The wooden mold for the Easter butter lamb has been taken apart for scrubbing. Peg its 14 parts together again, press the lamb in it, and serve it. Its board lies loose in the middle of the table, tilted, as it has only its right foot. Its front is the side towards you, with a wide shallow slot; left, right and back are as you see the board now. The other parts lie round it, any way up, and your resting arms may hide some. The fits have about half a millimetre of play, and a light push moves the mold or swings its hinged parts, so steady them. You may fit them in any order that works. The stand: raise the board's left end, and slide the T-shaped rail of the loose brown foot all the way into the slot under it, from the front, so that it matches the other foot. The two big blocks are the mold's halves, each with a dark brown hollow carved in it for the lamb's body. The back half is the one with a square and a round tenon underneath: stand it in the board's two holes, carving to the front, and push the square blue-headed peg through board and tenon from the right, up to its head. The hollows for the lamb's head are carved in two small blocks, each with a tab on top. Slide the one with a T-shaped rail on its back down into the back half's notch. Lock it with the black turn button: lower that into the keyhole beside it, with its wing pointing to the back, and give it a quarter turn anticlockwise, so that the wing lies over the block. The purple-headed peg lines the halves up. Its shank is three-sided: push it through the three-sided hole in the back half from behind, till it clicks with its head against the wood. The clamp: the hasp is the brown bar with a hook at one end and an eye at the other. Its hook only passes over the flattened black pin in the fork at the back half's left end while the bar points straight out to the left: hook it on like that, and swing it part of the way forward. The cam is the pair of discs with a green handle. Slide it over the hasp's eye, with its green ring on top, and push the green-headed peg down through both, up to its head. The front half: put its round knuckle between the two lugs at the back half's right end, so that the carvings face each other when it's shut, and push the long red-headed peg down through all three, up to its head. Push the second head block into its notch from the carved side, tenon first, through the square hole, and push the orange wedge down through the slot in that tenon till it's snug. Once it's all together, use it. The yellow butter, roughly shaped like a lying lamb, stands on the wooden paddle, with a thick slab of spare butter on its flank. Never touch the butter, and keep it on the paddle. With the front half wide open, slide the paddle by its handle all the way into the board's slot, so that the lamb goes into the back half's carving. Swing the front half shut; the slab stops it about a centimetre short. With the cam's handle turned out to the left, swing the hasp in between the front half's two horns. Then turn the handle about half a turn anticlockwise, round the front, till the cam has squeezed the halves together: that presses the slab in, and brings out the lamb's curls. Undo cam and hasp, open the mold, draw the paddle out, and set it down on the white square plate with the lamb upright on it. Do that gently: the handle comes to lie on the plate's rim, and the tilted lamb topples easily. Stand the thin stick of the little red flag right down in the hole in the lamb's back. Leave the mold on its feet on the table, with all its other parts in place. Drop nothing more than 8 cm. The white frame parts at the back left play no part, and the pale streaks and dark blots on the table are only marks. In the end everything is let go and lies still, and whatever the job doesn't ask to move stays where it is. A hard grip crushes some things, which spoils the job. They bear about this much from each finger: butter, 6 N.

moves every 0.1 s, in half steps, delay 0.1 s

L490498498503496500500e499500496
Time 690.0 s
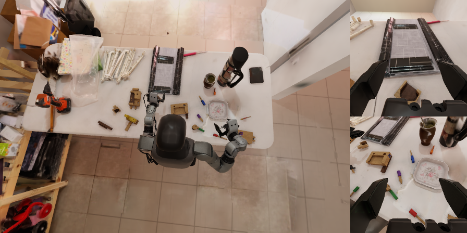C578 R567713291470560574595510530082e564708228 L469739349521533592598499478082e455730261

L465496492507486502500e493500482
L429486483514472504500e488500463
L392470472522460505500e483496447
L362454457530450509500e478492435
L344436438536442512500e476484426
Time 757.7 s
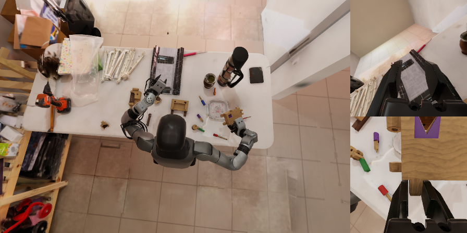C578 R587741292460576551587513548016e575695235 L483691353545519587574547452034e431699289

R416460599556442490490 L541400474550552537500
R407460591558444489490 L545420461545552543500
R400458589560444488490 L543434455542550546500
R391454578561446487490 L541456446540548550500
R386450575563448485490 L537470441539548551500
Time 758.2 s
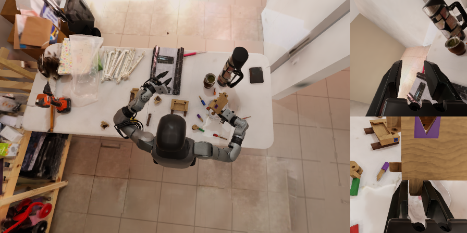C578 R566734312440556557558480579016e573703245 L494672344574510566532581451034e427688288

R377448564564448487490 L531486439540546555500
R373444559565448488490 L526494440540542555500
R370442546565448488490 L519506444541540557500
R369440539566450490490 L516512446541538557500
R374442532565452488490 L508522455542534558500
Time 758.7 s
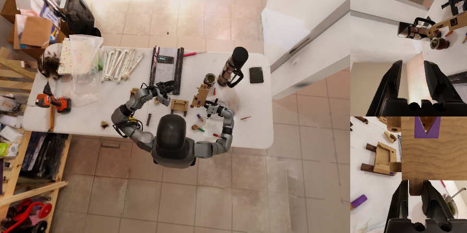C578 R539724325422536552521438576016e568710257 L502671329586529541479595475034e427682289

R376442528565452488490 L506526459544532557500
R400448529558460486490 L500528469544530557500
R423454532550466485490 L497528474544530554500
R459470523529482492490 L493528485546528553500
R479482509514492499490 L492528491547526552500
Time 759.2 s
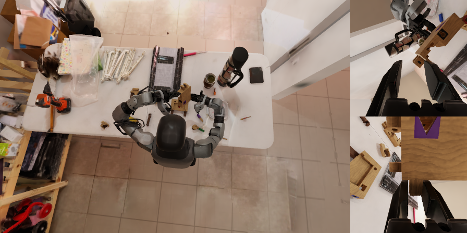C578 R518715332412527538493412546016e561711272 L504678319578554532439577518034e430678292

R491486502505498503490 L494524499547524549500
R491480505505498506490 L494524505547524549500
R491478505505498506490 L495518509540520540500
R491478505505498506490 L496514511534516532500
R493480503505498506490 L496504511519506518500
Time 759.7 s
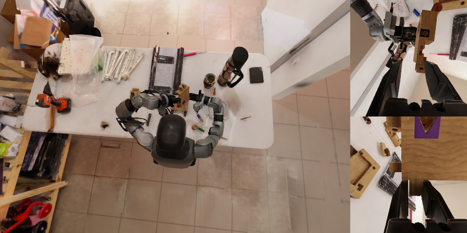C578 R517715332412528538490411544016e560710274 L504684316563568537425540553034e435675296

R494484502504498505490 L496498511511500507500
R497492503 L498494510
R498496501 L499492508
L499492508
L498492507
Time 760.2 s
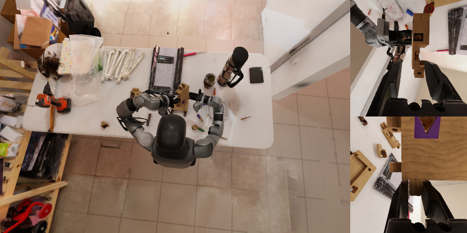C578 R516713332411525537492410542016e560710275 L503685317560569540424532557034e436674297

L499492506
L500494503
L500494503
L500496503
L501496502
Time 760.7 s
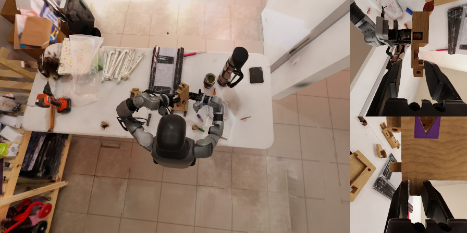C578 R516712332411525537492410542016e560710275 L503684318559569541424532557034e436674297

hold
hold
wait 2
L506516508
L513532516499498498500
L523542522
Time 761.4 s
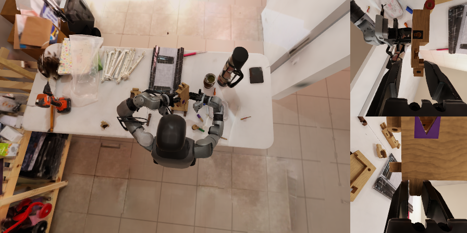C578 R516713332411525537492410542016e560710275 L504685319560568541424532557034e437675297

L529544523
L525538518
L517530517
L509520511
L505514506
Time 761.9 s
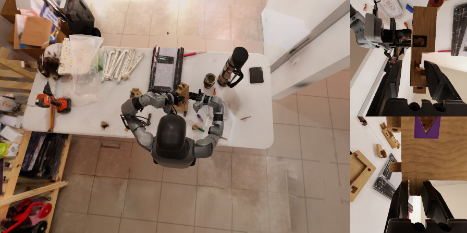C578 R516713332411525537492410542016e560710275 L509691322561568542424533556034e440679300

L501510502
L500510500
L499508498498500501465
L499508498498500501465
L499506498498500501479
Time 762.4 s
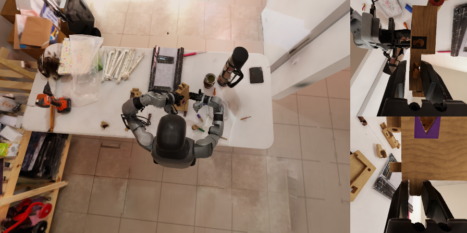C578 R516713332411525537492410542016e560710275 L509693323560568542424533556017e440679300

L499504498498500501486
L500504500500500500486
L500502500500500500486
hold
hold
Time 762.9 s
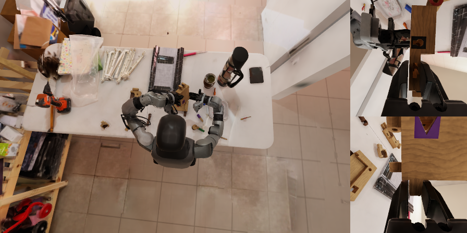C578 R516713332411526537492410543016e560710275 L509693324560568542424533556014e440680300

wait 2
R500498500500500500514
R500498500500500500513
R500500500500500500509
R502506499
R502506499
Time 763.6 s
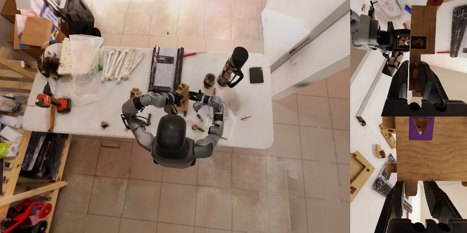C578 R516712333410524537493409542028e560709275 L509694323560569542424533555014e440680300

R502506499
R502506499
R502504499
R524498491
R545492482
R556484477
R554484477
R551478505484514503511
R549472532470526504511
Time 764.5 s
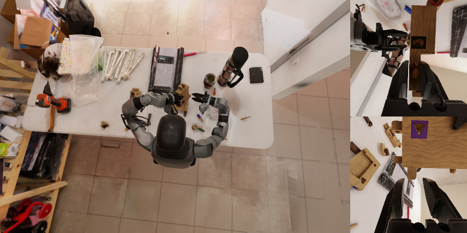C578 R524710329411526537491410542028e564707272 L509694323560569542424533556014e440680300

R544470554453538512506
R537468565446544523500
R527482565443546531500
R523492564444546535500
R517512559442546537500
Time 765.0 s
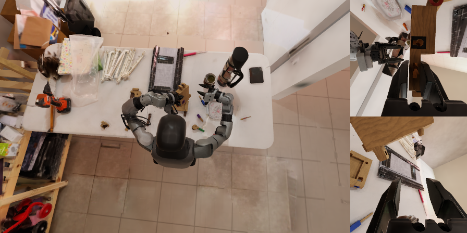C578 R534704341421531552519431570039e567702273 L509693323560568542424533556014e440680300

R508526555442544537500
R501550546438542532500
R496564537437540528500
R494584521433538519500
R489596509430536513500
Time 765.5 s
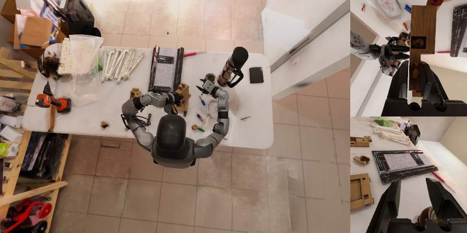C578 R534712352431539561556475579039e564702278 L509693323560568542424533556014e440680300

R487610487427534502500
R487618472427532495500
R494620451426528482500
R496614438429524475500
R511604422431520466500
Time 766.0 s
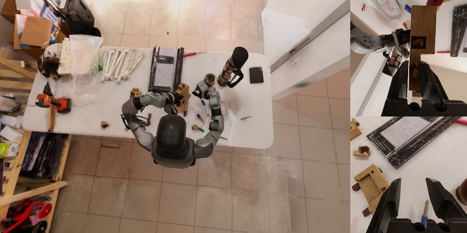C578 R531736347446570547574514565039e559703282 L509693323560568542424533556014e440680300

R521594411433518459500
R534574403437512448500
R535556397442508444500
R541526398447500438500
R540504400450494435500
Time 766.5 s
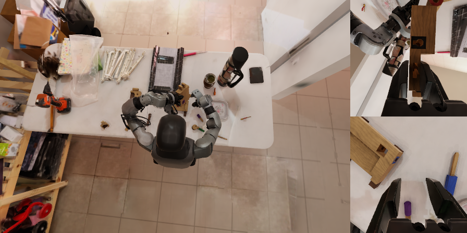C578 R535753328478597511586514550039e555701286 L509693323560568542424533556014e440680300

R520484407451486449500
R506480413457484460500
R507488445474490475500
R509500467486498489500
R510504490496504495500
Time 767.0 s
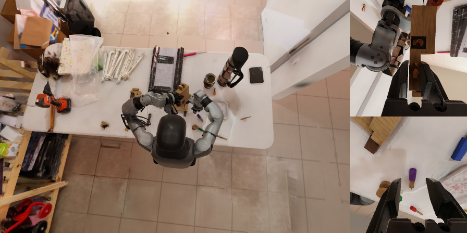C578 R538749313510599486582500558039e552685294 L509693323560568542424533556014e440680300

R506500501
R507500502
R507500502
R505500503
hold
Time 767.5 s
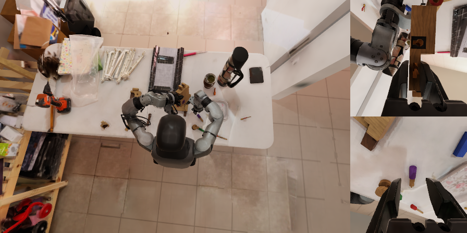C578 R539749312511598485582499557039e552685294 L509693323560568542424533556014e440680300

hold
hold
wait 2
R500518497497500500500
R502538493496500501500
R507554492
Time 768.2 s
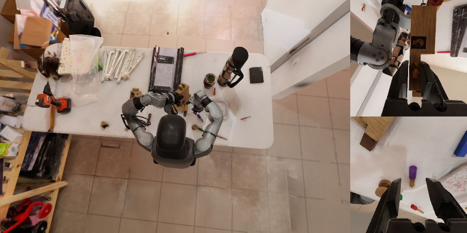C578 R539751312511598484583500556039e552686294 L509693323560568542424533556014e440680300

R509558492
R507548497
R509536498e496502501
R507522499e497494503
R503512495
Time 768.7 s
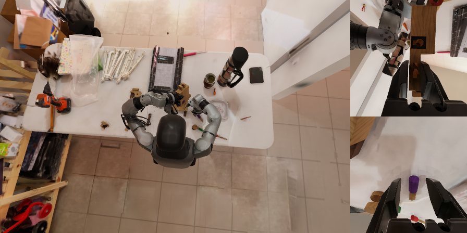C578 R540761311511598484582500557039e551691293 L509693323560568542424533556014e440680300

R502506496
hold
R502502499500500500468
R502502499500500500468
R502500499500500500482
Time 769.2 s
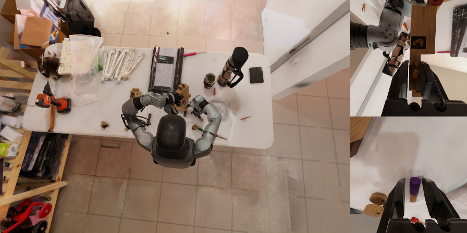C578 R540762311511598484583500556021e551690293 L509693323560568542424533556014e440680300

R503500500500500500491
R503500500500500500491
R503500500500500500491
hold
hold
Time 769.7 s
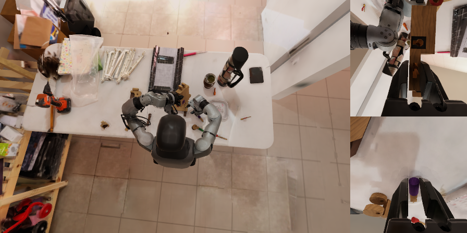C578 R540762311510598484583501556016e551690293 L509693323560568542424533556014e440680300

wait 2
L478526495513510507490
L457552491527520514490
L447580473529538523490
L458588454527554527490
L463588451523562528490
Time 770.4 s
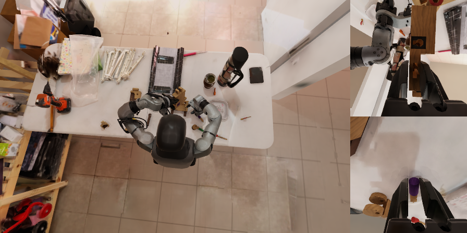C578 R540762310510598483583501556016e551689293 L503703320561568541431520569014e434684295

L463582455521564529490
R498460501 L452568492531552534490
R497420503e515444503 L439560523540542540490
R503422539522488498490e518442501 L445560534536526538490
R510454569539476494490 L456562528527516537490
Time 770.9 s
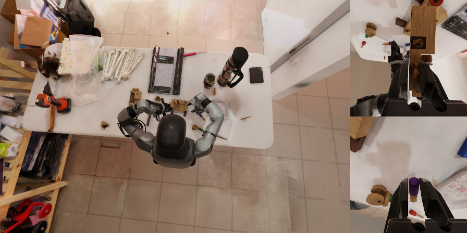C578 R541753313512598487583497556016e553685293 L494720314559576528466493594014e430692291

R516476595555464492490 L474540516516506523490
R514472615565456491490 L487526503506502513490e489484493
R501464610565446494490 L493514498e487476493
R485458599562440496490 L497510497
R467456580556434496490 L501512492
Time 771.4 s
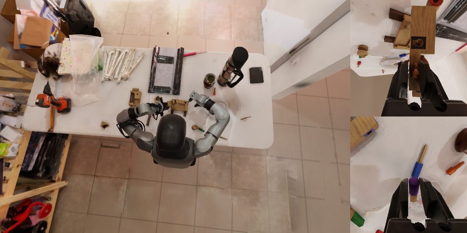C578 R545746332514594530563468571016e559679291 L490725318550579534472478593014e429692290

R454456563552430497490 L497510497
R439460539546426499490 L496508498e489480493
R430462521541424500490 L496506498e489476493
R415470494535420502490e527504473
R409478473530418502490e525508474 L505502496
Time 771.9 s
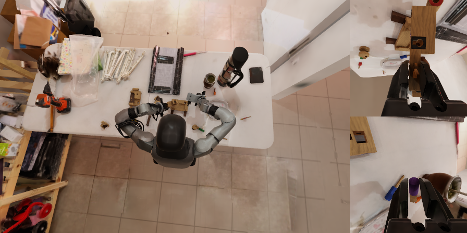C578 R537740342494580560527443578016e564676286 L489726318549580534472478593014e428690289

R404482452525416503490
R400484440524414504490
R408500412518416503490
R411508397515416503490 Le493484495
R421512386513416503490 Le493484495
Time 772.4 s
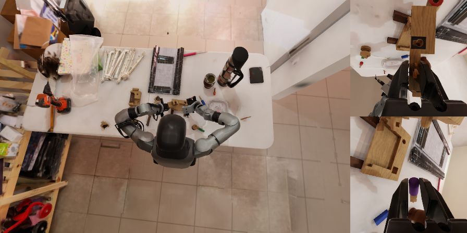C578 R518737329452567556478429567016e569677281 L490727317550580533472479594014e428689289

R427514381511414501490e508518488
R440520384514416499490e507524492 L500504497
R446518389520416499490
R449516408528418500490
R456524417531422500490
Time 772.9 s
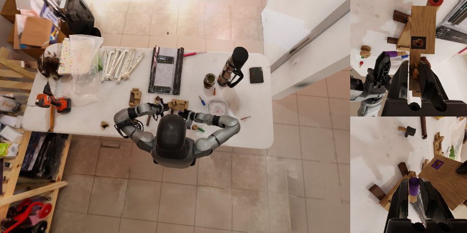C578 R504741305426563524445423532016e570680280 L490727317550580532472480594014e428688289

R450518445542430504490
R442512467549436509490
R442502488547452513490
R446496503544466516490
R468494505526482513490e490524503
